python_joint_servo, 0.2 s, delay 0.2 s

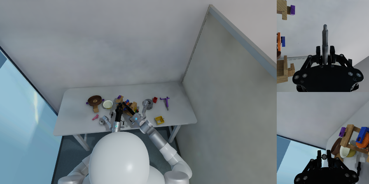R joints 29 21 -41 -92 100 3 -11, 582 30 205, 79 62 0, 25 -33 -91, 12. L joints -22 17 49 -84 -135 -26 -33, 580 61 192, 93 -14 35, -28 33 90, 19. Camera -57 -51 1142, 63 -3 -78, -3 -100 1
right.servo_j([0.510, 0.362, -0.721, -1.607, 1.739, 0.052, -0.185])
right.gripper.move(0.012)
left.servo_j([-0.387, 0.297, 0.864, -1.472, -2.364, -0.461, -0.581])
left.gripper.move(0.019)

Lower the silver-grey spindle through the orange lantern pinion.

right.servo_j([0.552, 0.378, -0.723, -1.625, 1.735, 0.094, -0.277])
right.gripper.move(0.000)
left.servo_j([-0.278, 0.515, 0.778, -1.576, -2.283, -0.282, -0.493])
left.gripper.move(0.018)
